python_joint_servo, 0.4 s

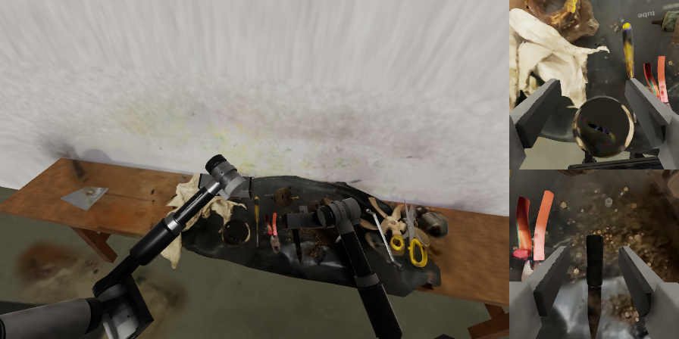R joints 116 -95 -106 -90 -5 87 15, 605 -173 101, 50 1 -86, 2 -100 0, 35. L joints -118 -106 139 -89 7 101 -43, 654 74 200, 43 -4 -90, -10 -99 -1, 48. Torso joints 416. Base. Camera 143 1 804, 73 -1 -68, -1 -100 0
right.servo_j([2.021, -1.654, -1.851, -1.579, -0.094, 1.524, 0.258])
right.gripper.move(0.035)
left.servo_j([-2.060, -1.845, 2.428, -1.556, 0.122, 1.760, -0.756])
left.gripper.move(0.048)
torso.move(0.416)
base.move(0.000, 0.000, 0.000)

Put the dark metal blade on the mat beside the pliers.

finish()
